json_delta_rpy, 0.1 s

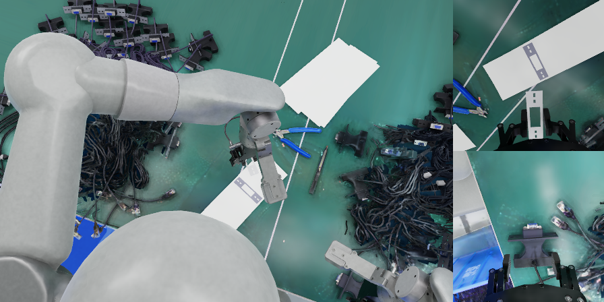R 212 -293 74, 4 17 -99, 97 -23 1, 57. L 407 31 130, 0 0 -100, -64 77 0, 22. Camera 73 -26 1044, 34 12 -93, 32 -95 0

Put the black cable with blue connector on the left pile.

{"right": {"position": {"x": -0.1, "y": 0.7, "z": -7.3}, "rotation": {"roll": -2.0, "pitch": 0.7, "yaw": -0.2}, "grip": 0.82}, "left": {"grip": 0.14}}
